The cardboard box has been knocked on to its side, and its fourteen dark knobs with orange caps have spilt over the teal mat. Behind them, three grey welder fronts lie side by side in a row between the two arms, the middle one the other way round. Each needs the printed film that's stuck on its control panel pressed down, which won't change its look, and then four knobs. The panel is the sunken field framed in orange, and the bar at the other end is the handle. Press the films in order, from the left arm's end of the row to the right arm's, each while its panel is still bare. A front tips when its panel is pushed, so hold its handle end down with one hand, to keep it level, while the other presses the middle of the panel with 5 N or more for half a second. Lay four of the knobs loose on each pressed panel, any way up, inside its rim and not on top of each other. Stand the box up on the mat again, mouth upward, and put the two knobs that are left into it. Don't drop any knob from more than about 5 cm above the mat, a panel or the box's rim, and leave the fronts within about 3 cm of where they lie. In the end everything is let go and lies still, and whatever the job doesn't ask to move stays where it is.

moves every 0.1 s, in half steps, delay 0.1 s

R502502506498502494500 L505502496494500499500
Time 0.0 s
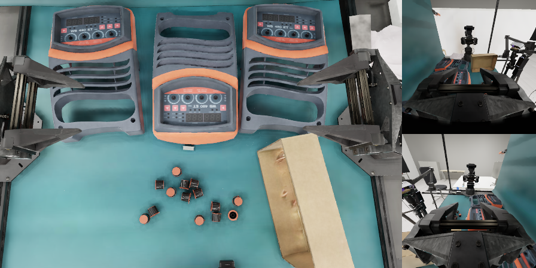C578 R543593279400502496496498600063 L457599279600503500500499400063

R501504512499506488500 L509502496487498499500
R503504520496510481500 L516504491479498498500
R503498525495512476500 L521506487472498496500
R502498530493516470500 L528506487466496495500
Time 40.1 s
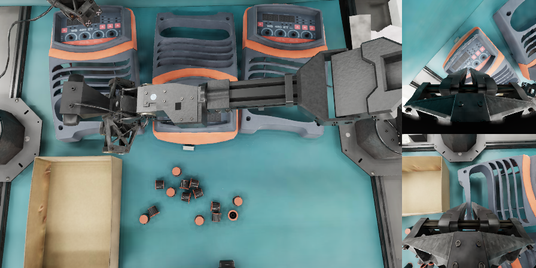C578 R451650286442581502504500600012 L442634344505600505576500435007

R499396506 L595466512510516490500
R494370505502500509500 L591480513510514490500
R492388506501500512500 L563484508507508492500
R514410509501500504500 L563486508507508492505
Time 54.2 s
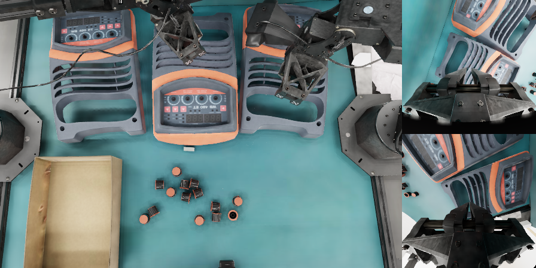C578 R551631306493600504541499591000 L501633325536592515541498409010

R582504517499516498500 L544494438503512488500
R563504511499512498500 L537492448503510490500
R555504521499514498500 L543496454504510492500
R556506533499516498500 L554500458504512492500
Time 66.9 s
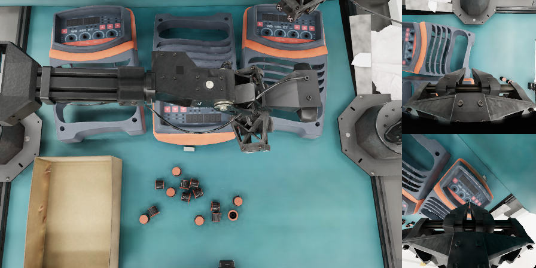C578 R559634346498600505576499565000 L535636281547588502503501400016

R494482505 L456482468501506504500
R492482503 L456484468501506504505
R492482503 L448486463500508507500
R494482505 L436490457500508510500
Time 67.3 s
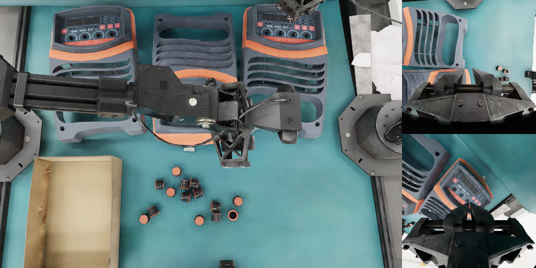C578 R559634346498600505576499565000 L526638275541591501498502400021

R494482505 L458484464501506504500
R492482503 L458486464501506504500
R492482503 L447490462500506507500
R494482505 L435496456500508510500
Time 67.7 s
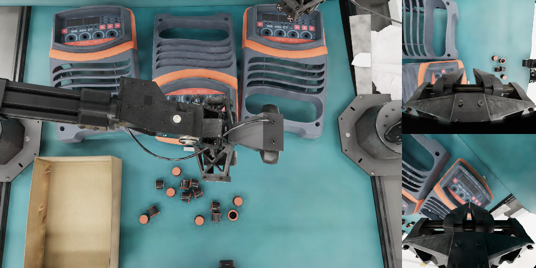C578 R559634346498600505576499565000 L515640268533594499493502400021

R494482505 L458490466499506506500
R492482503 L458490466499506506507
R492482503 L447496462502506509507
R494482505 L437498454501506512500
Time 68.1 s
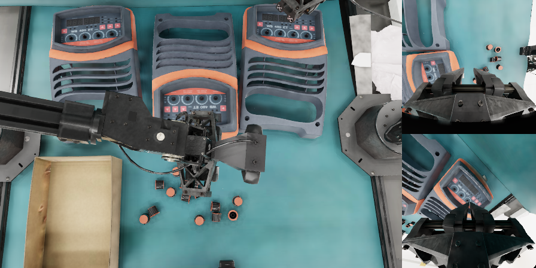C578 R559634346498600505576499565000 L508642263528596499489502401027

R494482505 L457494462500506507500
R492482503 L457492465499506506505
R492482503 L448498463499506508505
R494482505 L441502457500506510500
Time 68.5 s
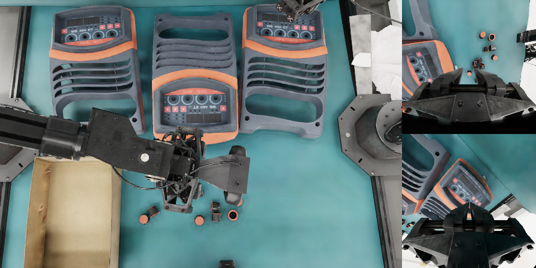C578 R559634346498600505576499565000 L499644256521598499485502401031

R494482505 L457496465500506507500
R492482503 L463502470499504506500
R492482503 L467506475499504506500
R494482505 L468508476499504506500
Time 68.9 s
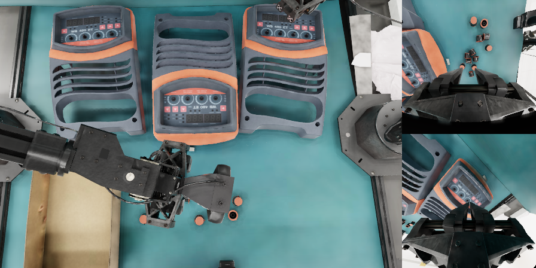C578 R559634346498600505576499565000 L491647250515599498481501402031

R494482505 L473504477499504506500
R492482503 L477500479
R492482503 L485496486
R494482505 L491500492
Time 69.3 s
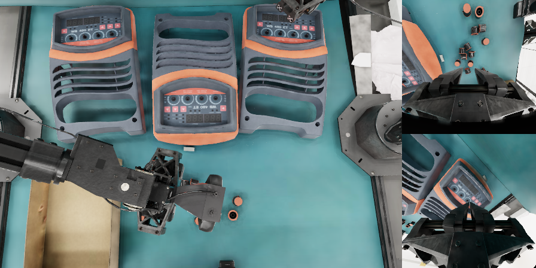C578 R559634346498600505576499565000 L487649247511599498479501402031

R494482505 L496500495
R492482503 L498504497
R492482503 L498506497
R494482505 L499508496
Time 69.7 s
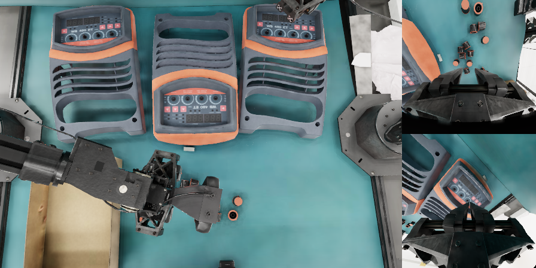C578 R559634346498600505576499565000 L486651247512599498479501402031

R494482505 L499506496
R492482503 L498504497
R492482503
R494482505
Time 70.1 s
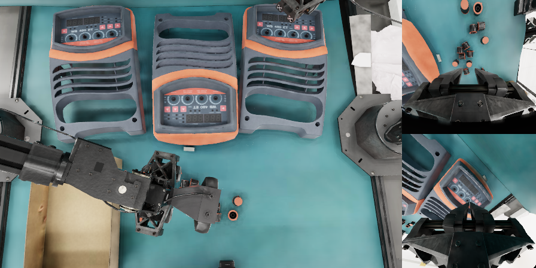C578 R559634346498600505576499565000 L486652247512599498479500402031

R494482505
R492482503
R492482503
R494482505
R494482505
R492482503
R492482503
R494482505
R494482505
R492482503
R492482503 L502520499
R494482505 L503538500
R494482505 L503540500
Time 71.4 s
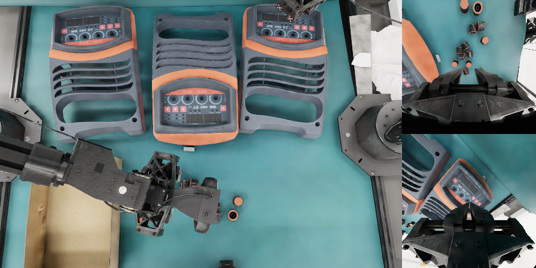C578 R559634346498600505576499565000 L486654246513599498480500402031

R492482503 L501536502
R492482503 L501532502
R494482505 L500532503
R494482505 L498524501
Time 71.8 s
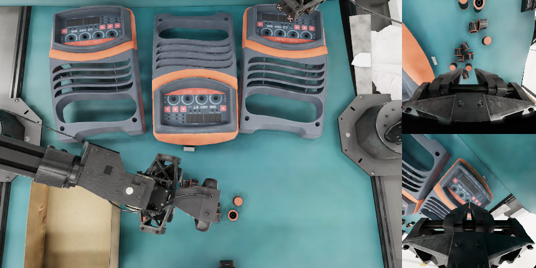C578 R559634346498600505576499565000 L487659246513599497479500402031

R492482503 L498520501
R492482503 L500518503
R494482505 L500520503
R492482503 L500520503
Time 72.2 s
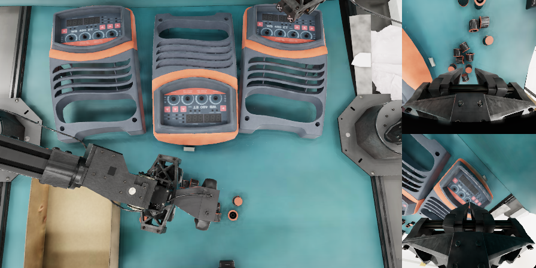C578 R559634346498600505576499565000 L487663246513599497479500402031

R492482503 L500518503
R494482505 L498512501
R492482503 L498508501
R492482503 L498506501
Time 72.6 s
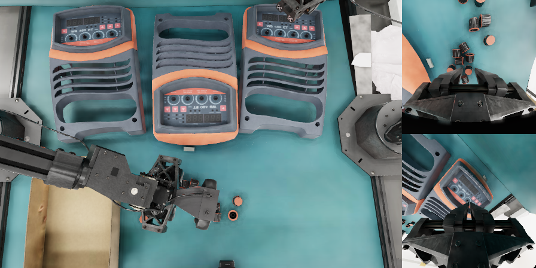C578 R559634346498600505576499565000 L487664246513599497480500402031

R494482505 L500504503
R494482505 L498504501
R492482503 L500504503
R492482503 L500504503
R494482505 L500504503
R494482505
R492482503
R492482503
R494482505
R494482505
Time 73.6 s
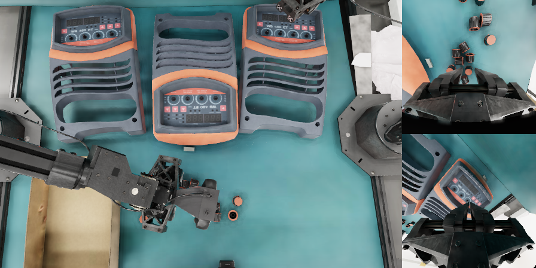C578 R559634346498600505576499565000 L486665246512599498479500402031

R492482503
R492484479504490505514 L500500500500500500476
R490486455504482505506 L500498500500500500476
R492492432502476503500 L500484500500500500488
R493496419501472504500 L500468500500500500489
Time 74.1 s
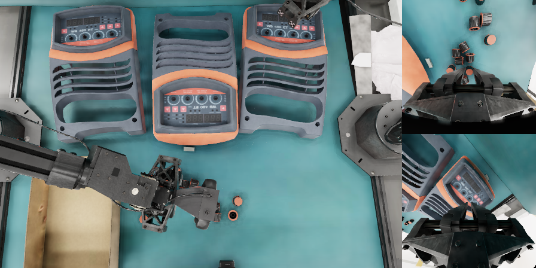C578 R558633340496600505571499571004 L486665246512599498479500402020

R495498415501470504505 L502456499500500500489
R495498415501470504507 L508430497
R493500413502470503506 L512412496498498494490
R493500413502470503500 L512404496498498494490
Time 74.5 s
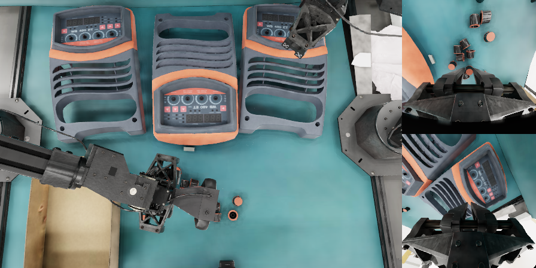C578 R558634325494600505557500582009 L485658247509600499480501402020

R496498441501478502500 L510424497498500494490
R497500442501480502500 L506426505498500494490
R498502432500478503500 L502420513498500494490
R494502418500472503500 L500410520497498492490
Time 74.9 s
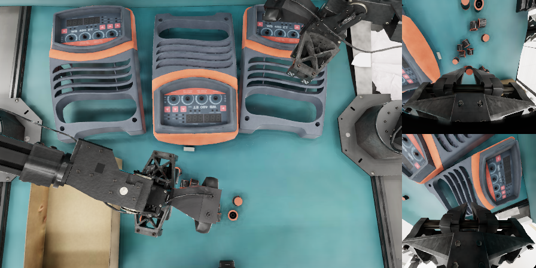C578 R557634313493600504545500589009 L485648247509600499480501402020

R495502439500480503500 L503428518497498492490
R496502441501480502507 L494446536498498494490
R498502432501478502507 L487458554
R496502416500472503500 L478462571
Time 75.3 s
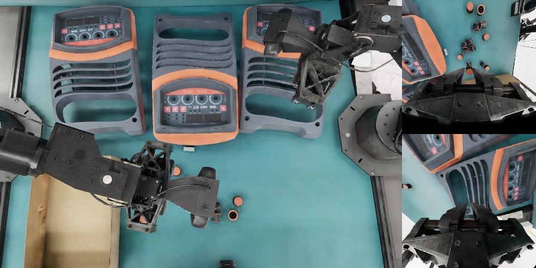C578 R556635301492600503532500595015 L483639252510599499481501402020

R496502441500480503500 L483474555
R493502440501480502500 L480478554
R490504433501478502500 L476482562
R487504418500472503500 L472480577
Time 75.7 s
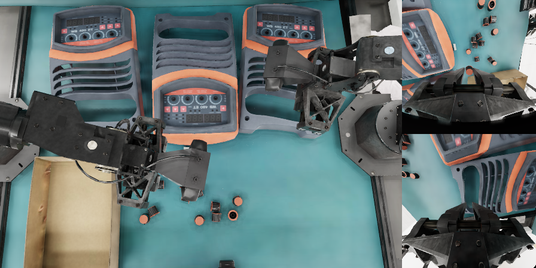C578 R555636289490600502519500598015 L479636262511599498481500402020

R491504444500480500500 L481484556
R485506446500480500508 L497484554499496498490
R477508438500478500508 L511484559
R470504422500472503500 L518480576
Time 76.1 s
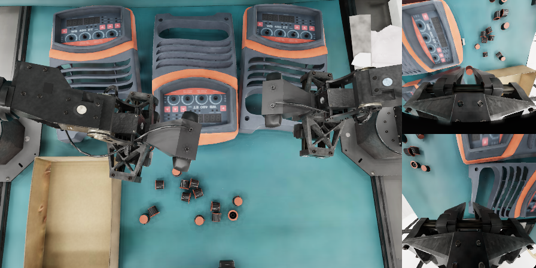C578 R553637279490600501505500600022 L477635273510599498482500402020

R459502421500470503500 L543480572
R452500424500470503500 L559484561
R448500426500470503500 L568486549499498498490
R445500429500470503508 L568492542
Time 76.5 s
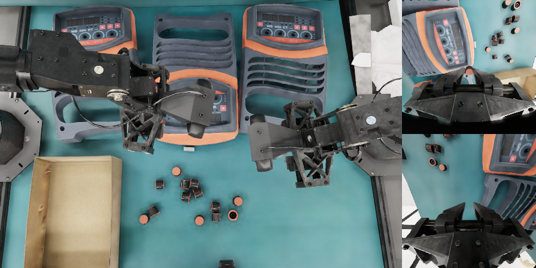C578 R546639264490600499485500599024 L487632285510599498483500401020

R441498429501470504508 L563500538
R438500429499472506500 L560504535
R455498449498480504500 L543500525
R455500451498478504500 L526506515
